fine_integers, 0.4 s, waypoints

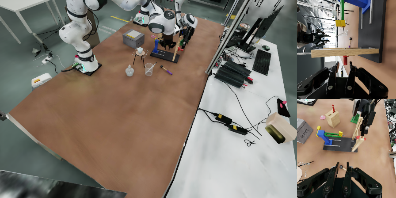R 573 -138 201, -3 41 -91, 98 20 6, 30. L 665 74 135, 5 -94 -34, -5 33 -94, 41. Camera 860 -1147 876, -22 54 -81, 89 46 7
57251,-13818,20094,-17668,-21961,-4413,2988,66539,7393,13504,-1135,25558,-18040,4108

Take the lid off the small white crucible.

49286,-18018,20808,-17109,-24246,-3053,2967,65778,13970,15259,-150,25906,-17120,3361
